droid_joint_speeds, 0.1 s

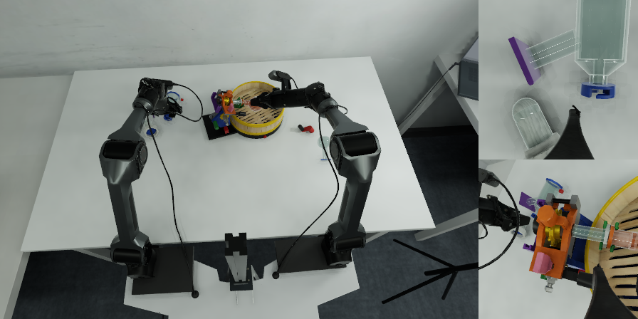R joints 4 117 -86 70 51 -51, 479 -90 155, 36 77 -53, 43 -64 -64, 28. L joints -7 126 -107 7 58 -2, 513 253 74, 29 8 -95, -14 -98 -13, 49. Camera -144 -4 924, 46 -1 -89, -6 -100 -1

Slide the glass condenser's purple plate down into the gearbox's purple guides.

[-0.04, 0.02, 0.02, 0.14, 0.01, -0.70, 0.72, 0.00, 0.00, -0.01, 0.00, 0.00, -0.01, 0.51]
